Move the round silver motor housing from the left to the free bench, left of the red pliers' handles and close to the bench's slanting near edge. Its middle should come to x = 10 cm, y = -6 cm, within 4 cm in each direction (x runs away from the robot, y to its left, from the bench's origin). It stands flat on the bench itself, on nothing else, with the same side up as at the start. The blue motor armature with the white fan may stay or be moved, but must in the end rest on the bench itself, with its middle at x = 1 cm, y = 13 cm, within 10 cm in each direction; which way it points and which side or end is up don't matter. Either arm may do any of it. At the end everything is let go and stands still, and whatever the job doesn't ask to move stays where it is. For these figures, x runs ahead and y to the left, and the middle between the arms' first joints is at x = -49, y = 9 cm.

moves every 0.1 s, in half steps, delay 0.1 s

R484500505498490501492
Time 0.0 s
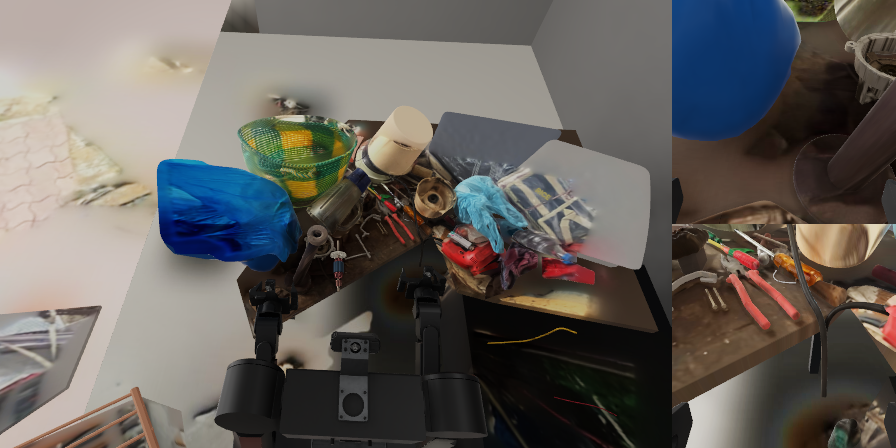C557 R574789390503537593600501496099e580799273 L458789378503538592600500497099e443797261

R469496509496480501492 L499504498
R458494514493472500488 L499504498
R451488522494466499493
R447488526494464499488
R447494523492466499493
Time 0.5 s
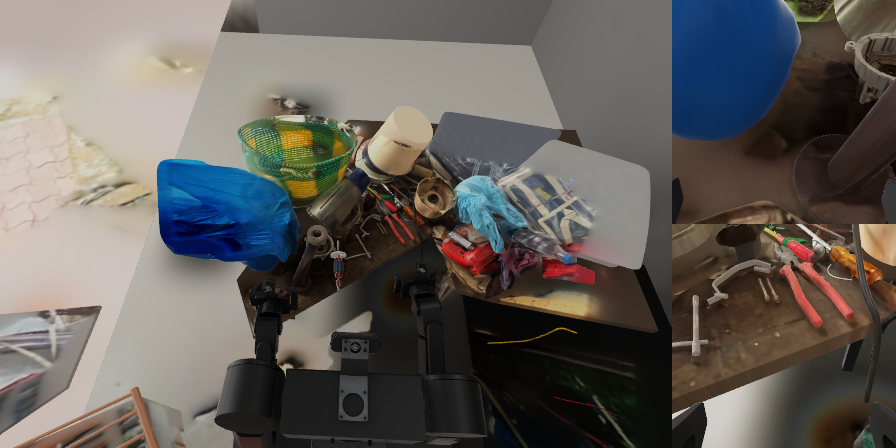C557 R564789391482541589598504518082e585798277 L458789378503538592600500497099e443797261

R449496522490466497489
R446496521493464498493
R449496522492464496488
R449500522489466496493
R448496524492466496488
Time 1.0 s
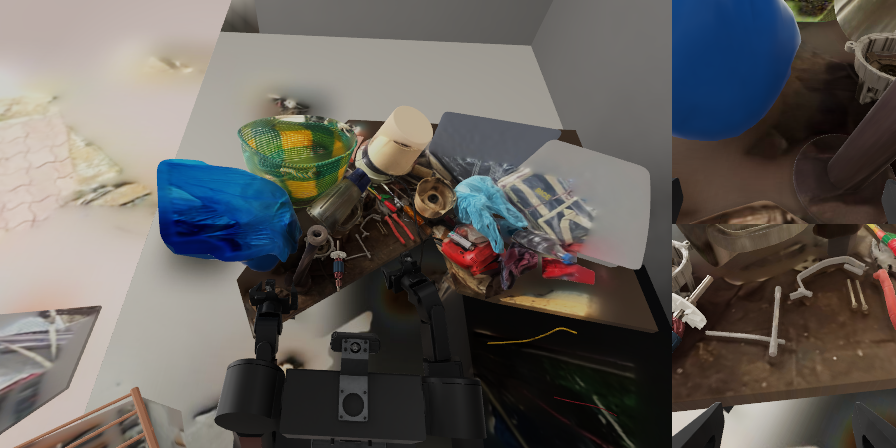C557 R549788395455548575588507548064e593795290 L458789378503538592600500497099e443797261

R447498523492464496493
R451502522492464493488
R451502522491466492493
R450502523490466493488
R447500523492466493493
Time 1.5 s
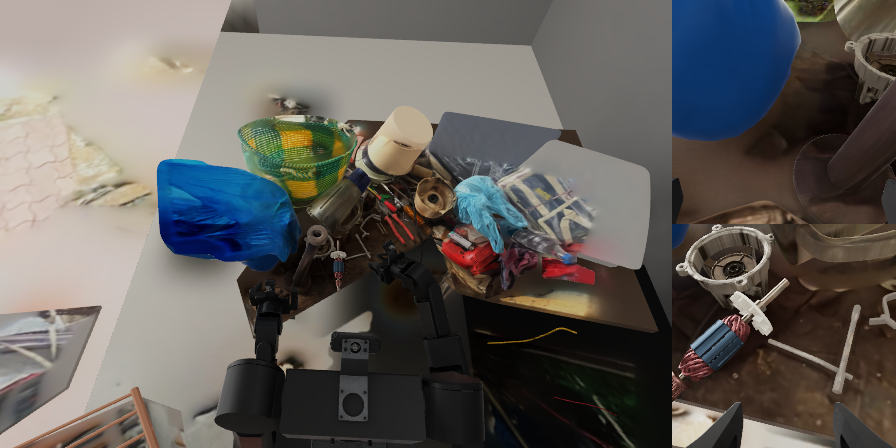C557 R535787398435555553568509573045e596789306 L458789378503538592600500497099e443797261

R450502523492466493493
R449502522491466492500
R448502524491466492500
R443498524492466493500
R439500522491466492500
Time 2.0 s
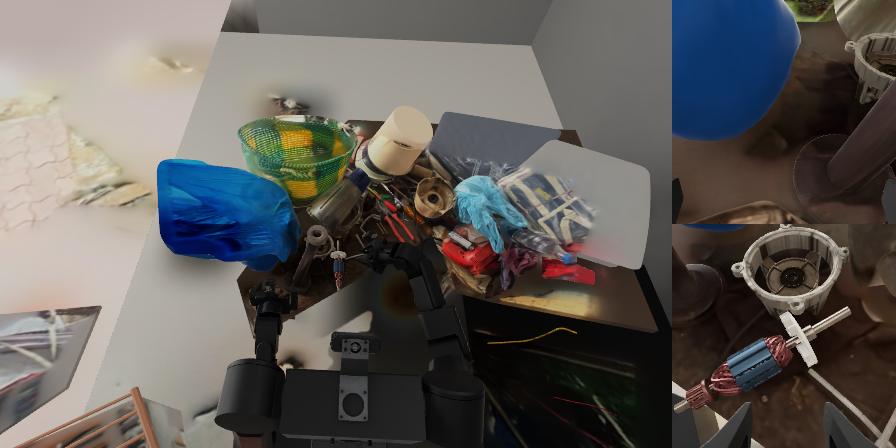C557 R523786401426561528542510590036e595779325 L458789378503538592600500497099e443797261

R439502519491464492500
R446502521494468492500
R456502521494474492500
R467504515494480492500
R473504513495484494500e481454545
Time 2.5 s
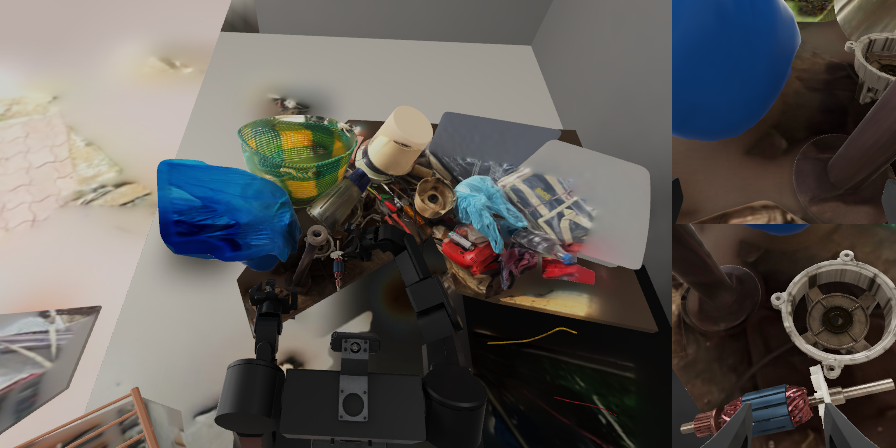C557 R510786405425566504515512598036e588768342 L458789378503538592600500497099e443797261

R474502509496486495500e486456538
R482502509498488494500
R480498507498490497500
R484498505
R485496507500494497500
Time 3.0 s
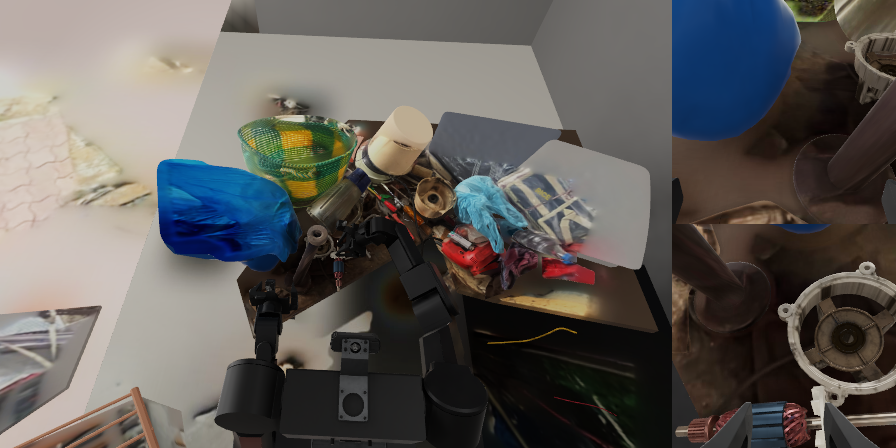C557 R506787406428569494505514599036e584760350 L458789378503538592600500497099e443797261

R485496507500492497500
R482494509499490496500
R483494508500492497500
R489496506
R497500502
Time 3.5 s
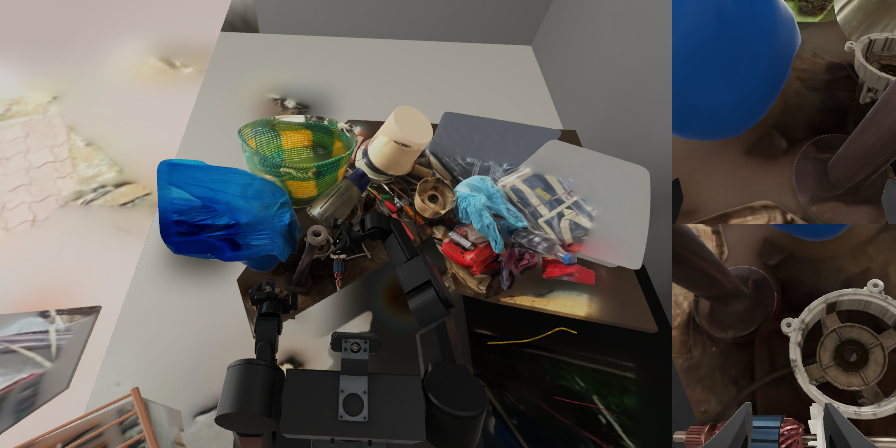C557 R503786407429570489499514599036e580756353 L458789378503538592600500497099e443797261

hold
Re504490505
R481508502
R468512501
R456518501
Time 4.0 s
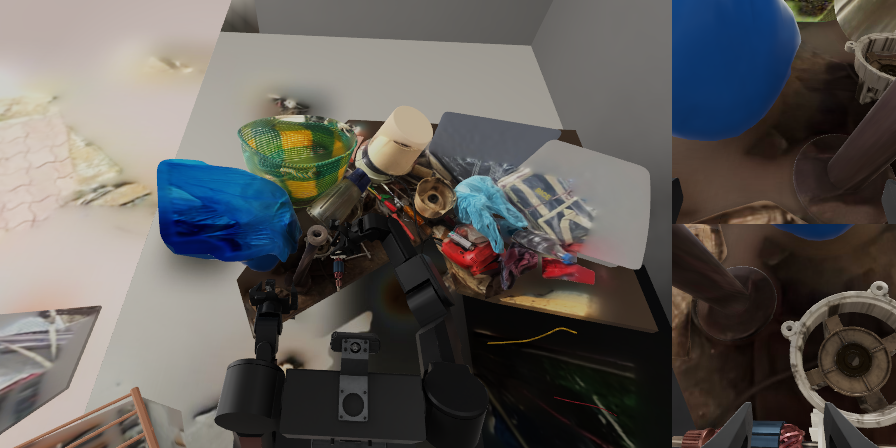C557 R501788407430570489499514599036e579755354 L458789378503538592600500497099e443797261

R451522495
R464522495
R479522499
R486522501
R484520499
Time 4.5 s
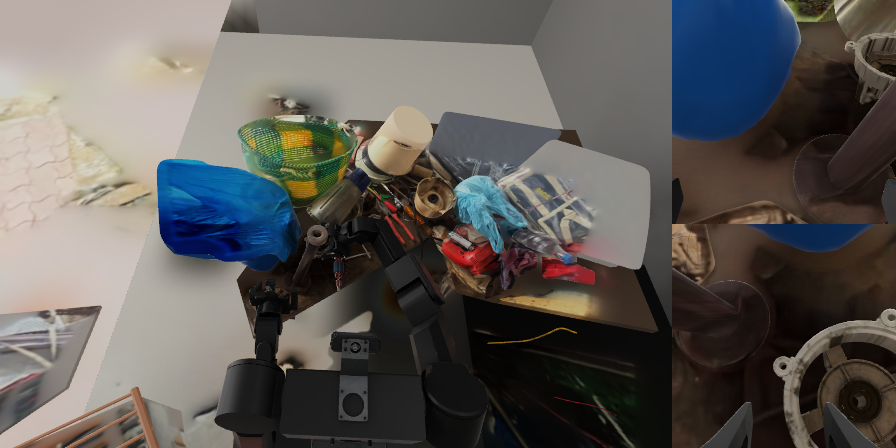C557 R493792407430571490499513599036e573756355 L458789378503538592600500497099e443797261

R486516498
R489512498
R489512498
R489514498
R488516497
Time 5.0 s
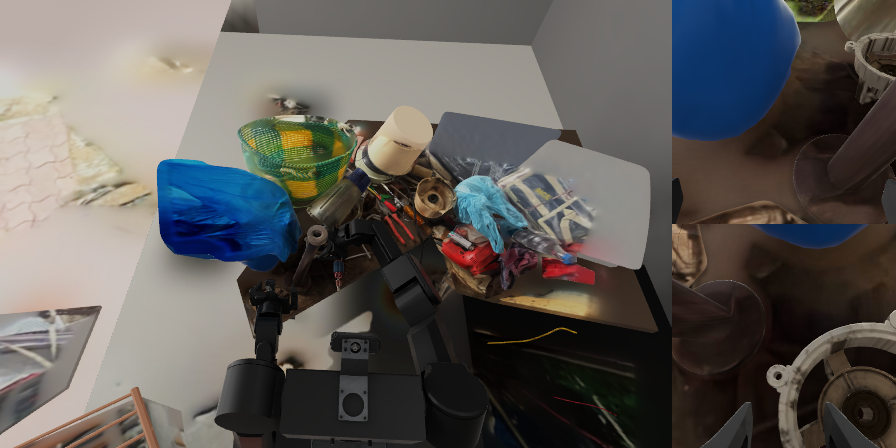C557 R491796407429570490499514599036e571756355 L458789378503538592600500497099e443797261

R490512497
R493504498498500501464
R496500498500500500464
R494498499500500500478
R496498498500500500490
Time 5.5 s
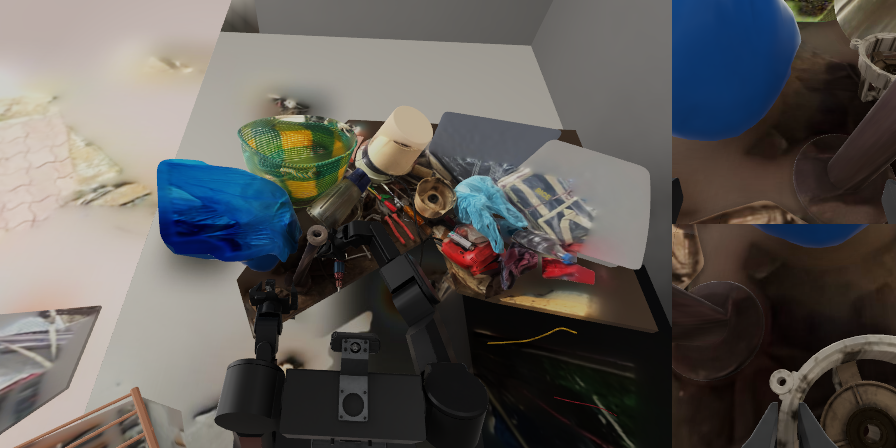C557 R490797407429570490500514599010e569756355 L458789378503538592600500497099e443797261

R496498498500500500490
R496500498501500502490
hold
Re502494503
Re502494503
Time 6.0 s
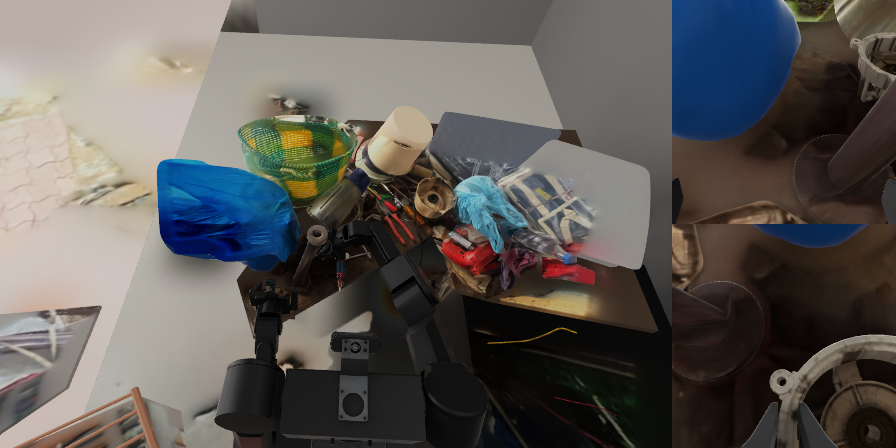C557 R490797407429570490500514599010e569756355 L458789378503538592600500497099e443797261

hold
R502498503
R502498503
R502498503
hold
R504502502
R504502502
hold
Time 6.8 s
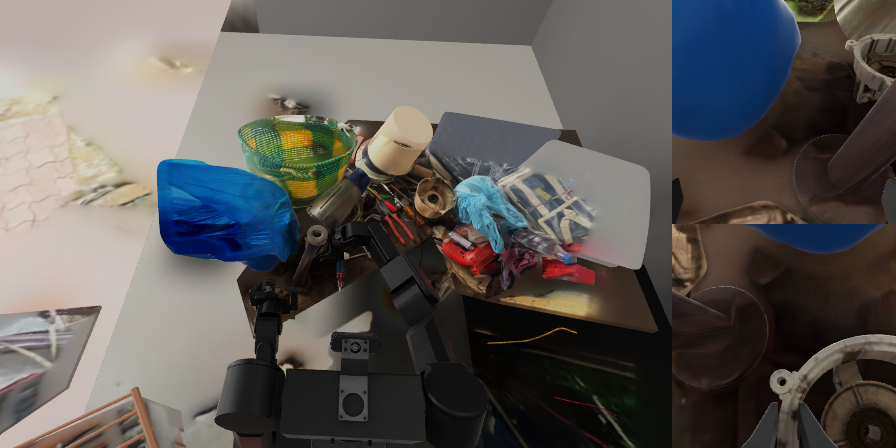C557 R489797406429570489499514599010e569755355 L458789378503538592600500497099e443797261

hold
R499494498498494501490
R495488496497488502490
R493484498496488505490
R489480496497488510490
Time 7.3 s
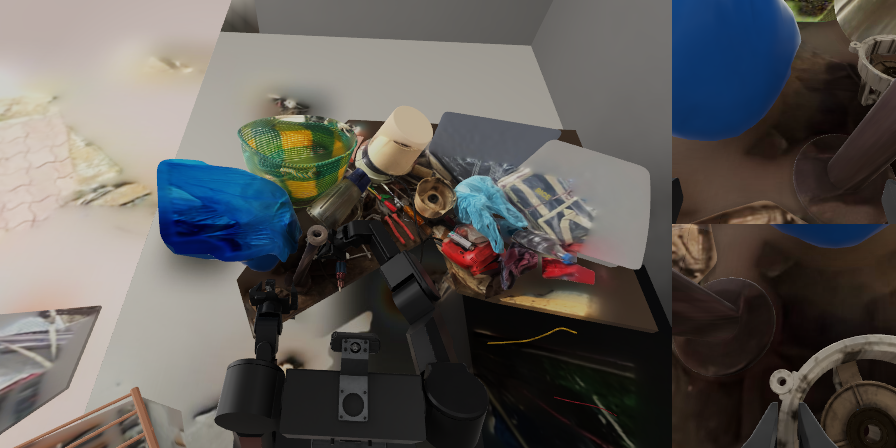C557 R491797405429569485494515599010e569753357 L458789378503538592600500497099e443797261

R486478488501488514490
R490480490504490515490
R502480489505494516490e523494500
R504476489506496518490e535500496
R519478485511494514490
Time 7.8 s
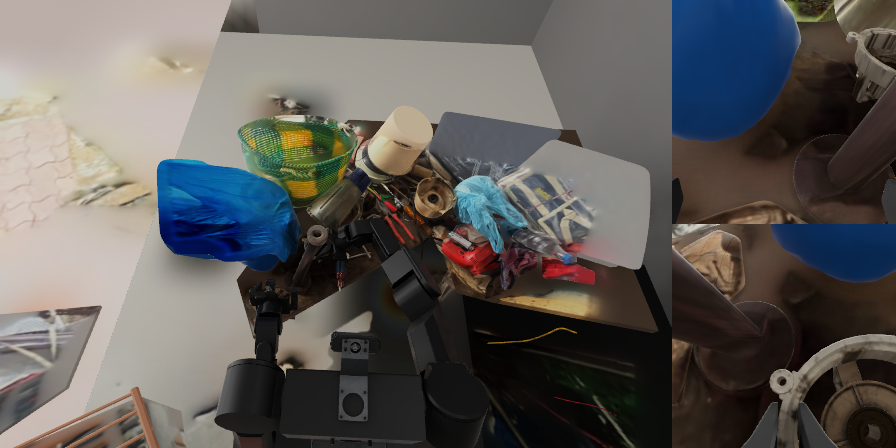C557 R489793403422560480485513598010e570751358 L458789378503538592600500497099e443797261

R516478485509498516490
R507474480510498520490
R505468484511498522490
R510454493515500519490e543506484
R511446494515502519490e546500488
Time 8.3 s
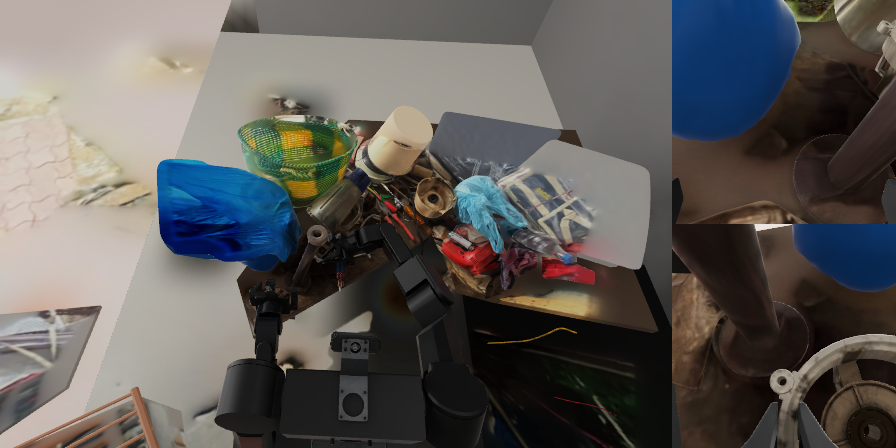C557 R494790399416552484483504598010e580755354 L458789378503538592600500497099e443797261

R520440490517500515490
R518436491517502515490
R524438495517510512490
R532444503514518509490
R542456506512522503490
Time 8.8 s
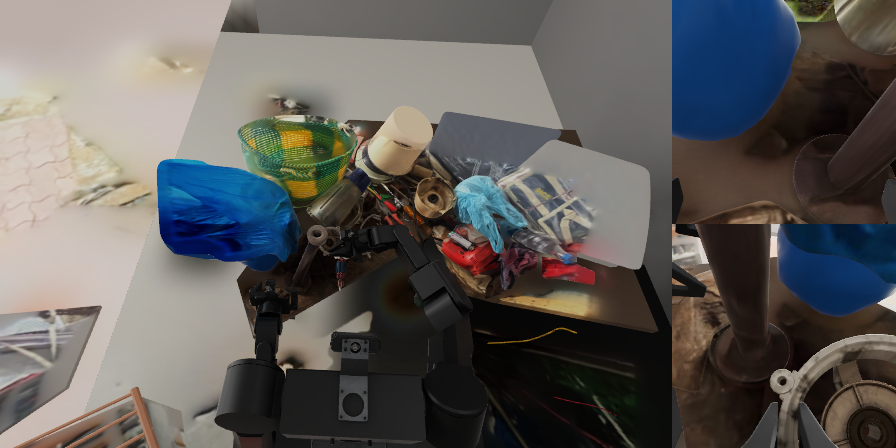C557 R501780400411546495490491599010e592756349 L458789378503538592600500497099e443797261

R541468511508526501490
R540478510504528499490
R544484512502532496490
R547488512498534494490
R547488515496532495490
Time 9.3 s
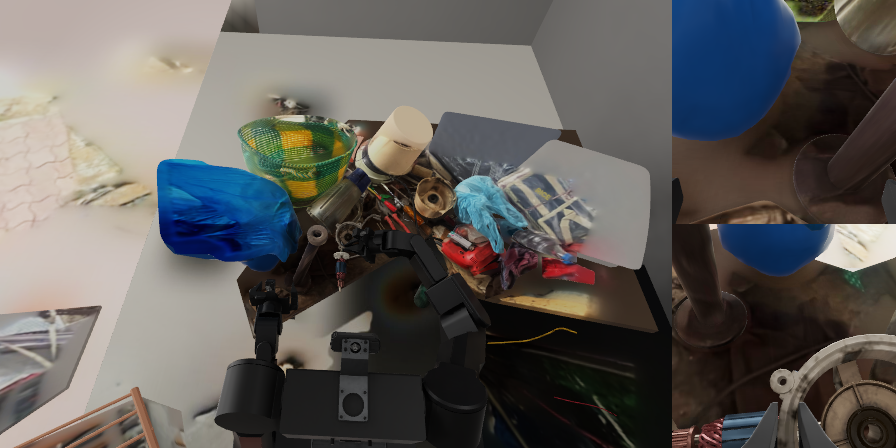C557 R514779405418553520517489598010e604760340 L458789378503538592600500497099e443797261

R543490517493530498490
R544492522489532498490
R548496524486532498490
R548498524484530499490
R548502526483530501490
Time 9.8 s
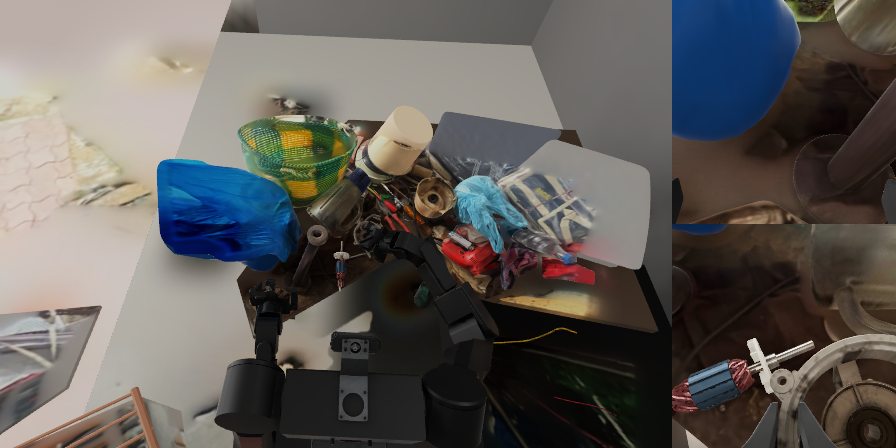C557 R527782410431563535544498590010e609762334 L458789378503538592600500497099e443797261

R548506526481530502490
R545520526482528503490
R542530526485524504490
R536532521487518503490
R524528515492512503490
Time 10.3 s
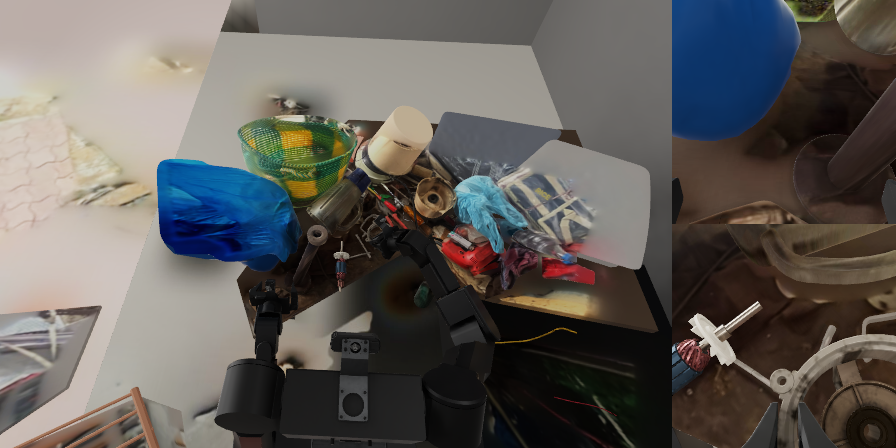C557 R537788415440570539562510577010e610764332 L458789378503538592600500497099e443797261

R513522513496508505490
R511520512498506504490
R510518510498504504490
R507514510
R503506508
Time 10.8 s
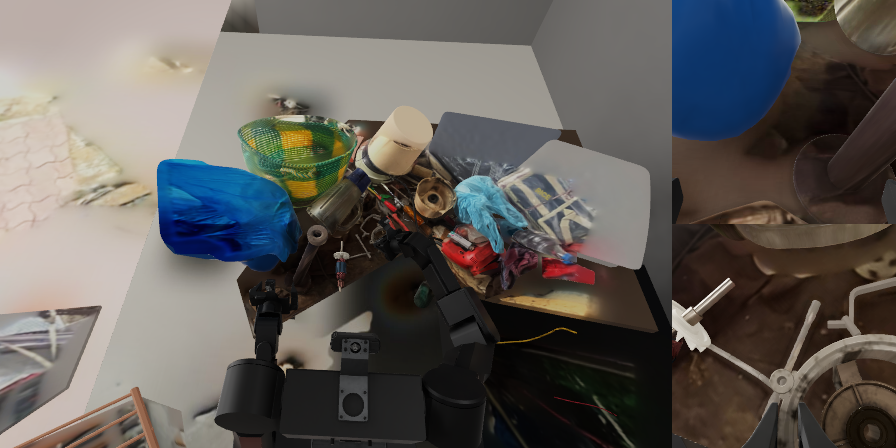C557 R540794416441571539565514574010e610764332 L458789378503538592600500497099e443797261

R502508506
R501510504
R502514506498504501490
R502516503
R500508503
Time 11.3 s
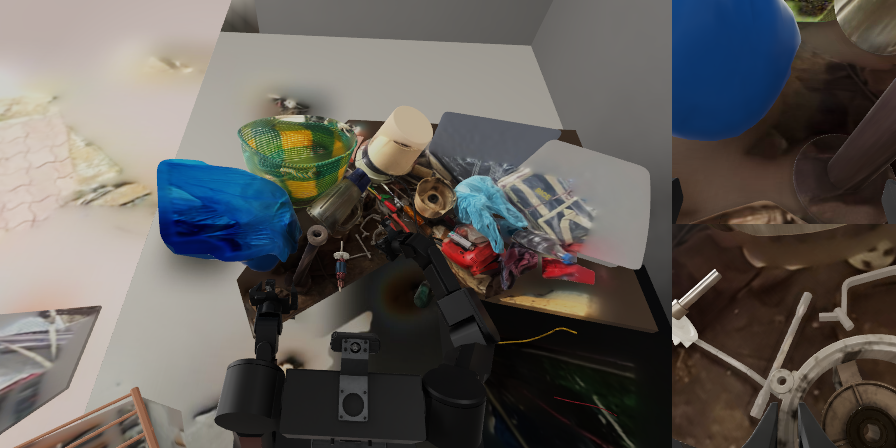C557 R542797417442571539566514573010e610765331 L458789378503538592600500497099e443797261

R497502502
R495500504
R494500502
R494500502
R496498501
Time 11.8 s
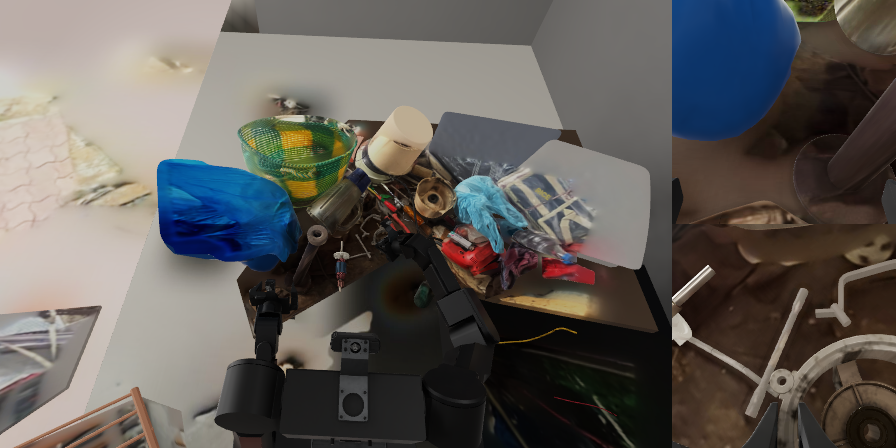C557 R542797417442571540567514573010e610765331 L458789378503538592600500497099e443797261

hold
hold
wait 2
R501498502500500500528
R500500500500500500528
R498500501500500500524
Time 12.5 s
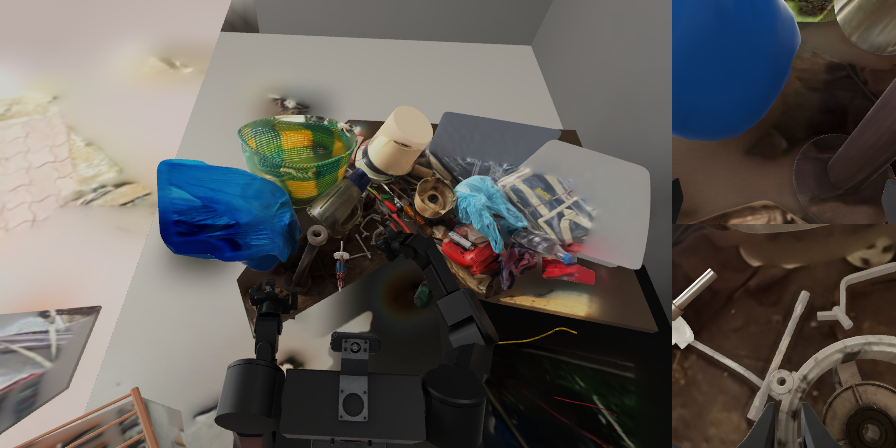C557 R542797417441571540567515573022e609765331 L458789378503538592600500497099e443797261

R500500500500500500506
R500500500
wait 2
R506488495
R510474490
R521450481
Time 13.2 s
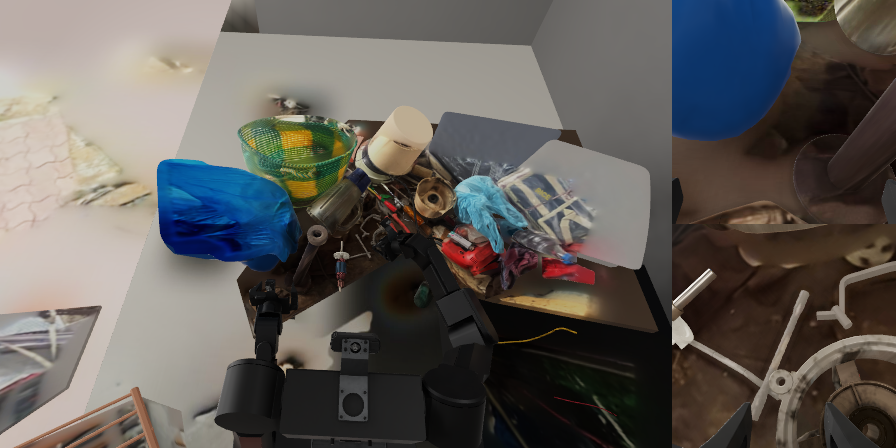C557 R542797417442571539567515573037e610765331 L458789378503538592600500497099e443797261

R533436470
R550438460
R555446450
R538464458
R522480473
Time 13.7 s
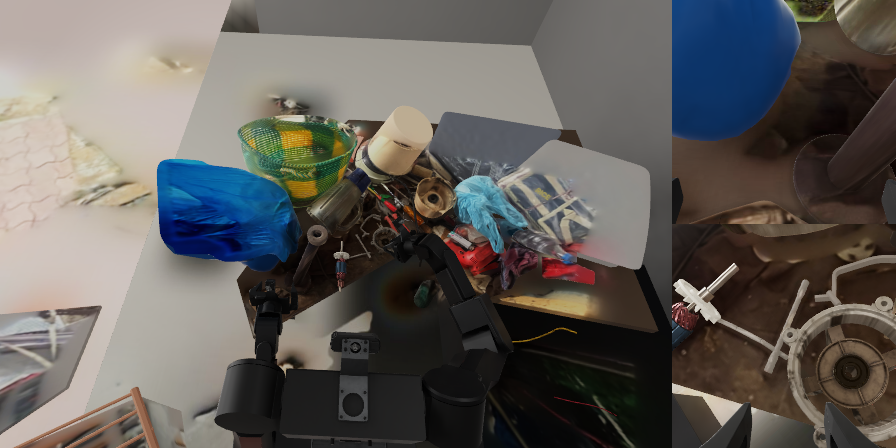C557 R551785410441571540567515572037e618763325 L458789378503538592600500497099e443797261

R509488483
R507490482
R511490484
R516490485
R515492486
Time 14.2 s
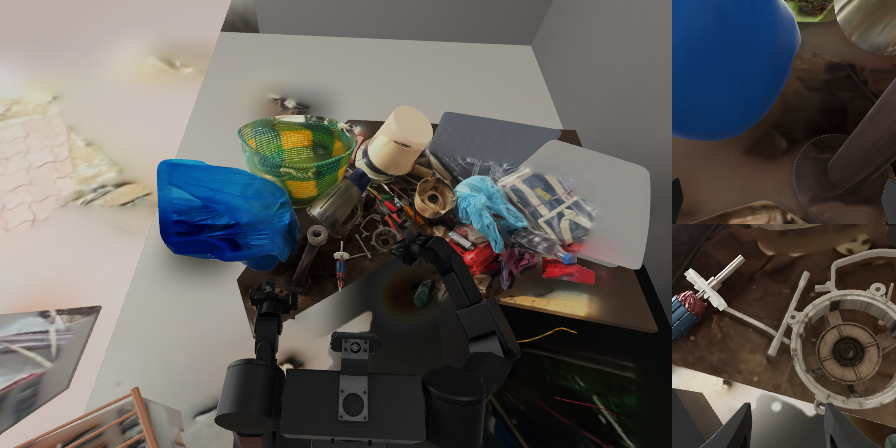C557 R553783407441570540567515573037e621762322 L458789378503538592600500497099e443797261

R509494488
R504496492
R501496494
R501496494
R502496493
R501496494
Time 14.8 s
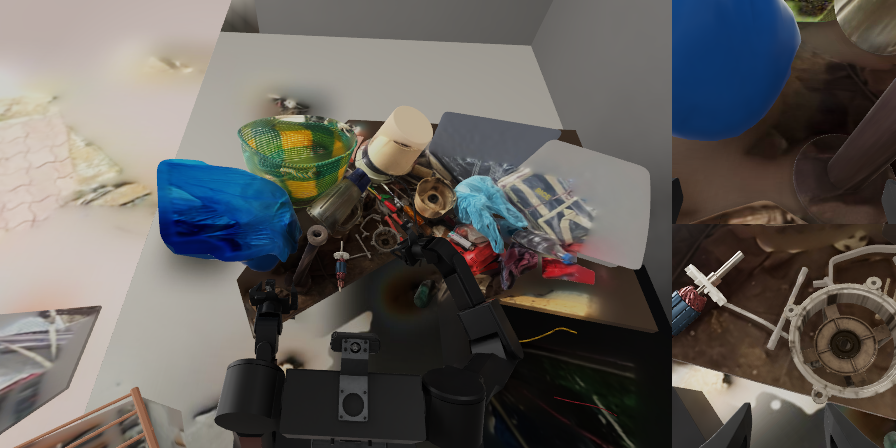C557 R554782406441570540567515573037e622762320 L458789378503538592600500497099e443797261

R502498496
hold
hold
hold
hold
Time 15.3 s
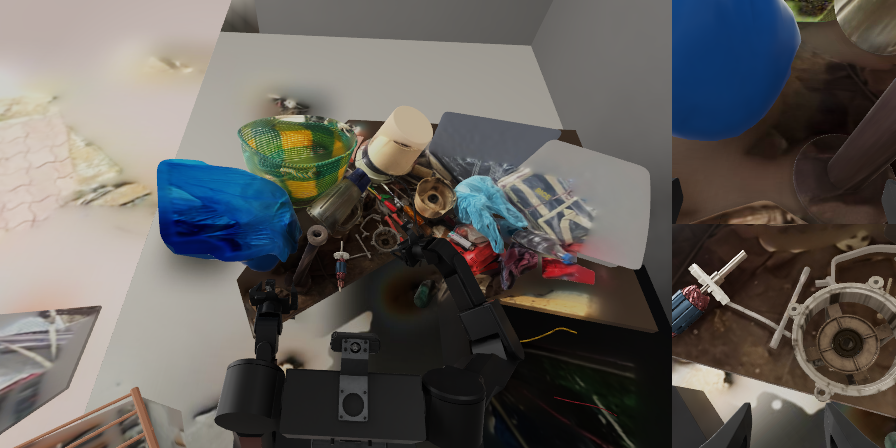C557 R554782405441570540567515573037e623762320 L458789378503538592600500497099e443797261

hold
hold
hold
hold
hold
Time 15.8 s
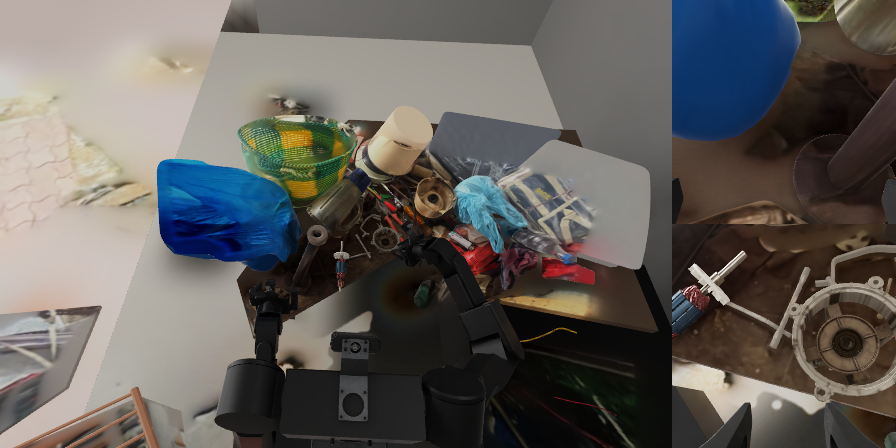C557 R555782405441570540567515573037e623762320 L458789378503538592600500497099e443797261

hold
hold
hold
hold
hold
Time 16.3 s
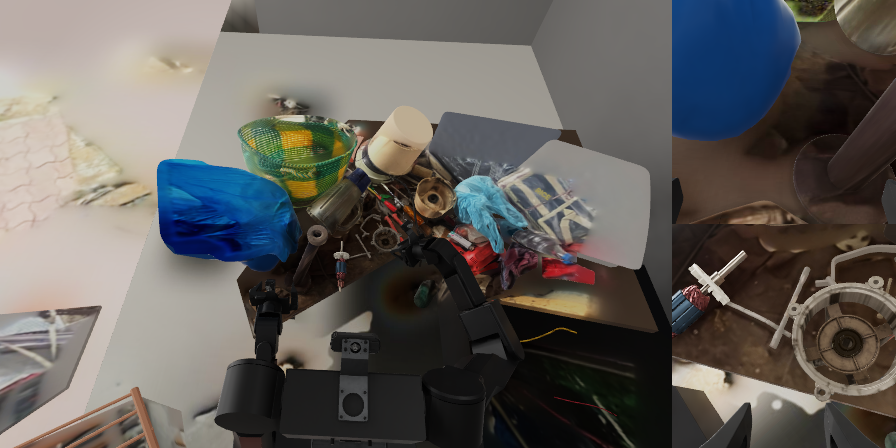C557 R555782405441570540567515573037e623762320 L458789378503538592600500497099e443797261

done
